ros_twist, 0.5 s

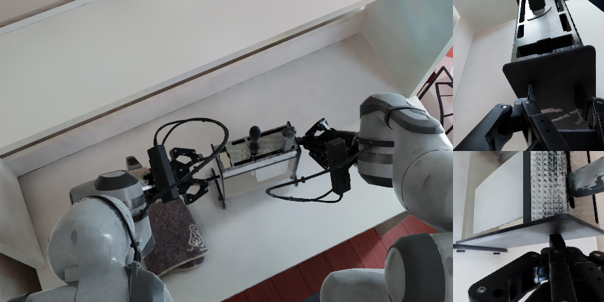R 410 -318 181, 66 47 -59, 70 -10 70, 0. L 444 -90 169, -1 -93 -38, -96 12 -27, 45. Camera 53 59 1256, 35 -17 -92, -44 -90 0

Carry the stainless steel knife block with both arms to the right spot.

right_twist: {linear: {x: 0.055, y: -0.048, z: 0.054}, angular: {x: 0.00, y: 0.00, z: 0.00}}
right_gripper: {position: 0.000}
left_twist: {linear: {x: 0.053, y: -0.053, z: 0.056}, angular: {x: 0.00, y: 0.00, z: 0.00}}
left_gripper: {position: 0.045}
